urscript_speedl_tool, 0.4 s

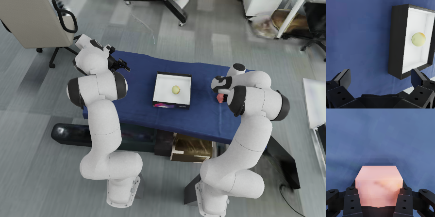R 441 1168 719, 0 100 0, 30 0 -96, 39. L -232 1014 803, 65 76 -10, 76 -65 -4, 85. Camera 1197, 2 88 47, 100 -2 0

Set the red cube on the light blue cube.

speedl(in_tool([-0.049, -0.013, -0.251, 0.25, -0.67, 0.18]), a=5) # right
rq_move(255) # right
speedl(in_tool([-0.033, 0.156, 0.127, -0.95, 0.01, 0.00]), a=5) # left
rq_move(1) # left
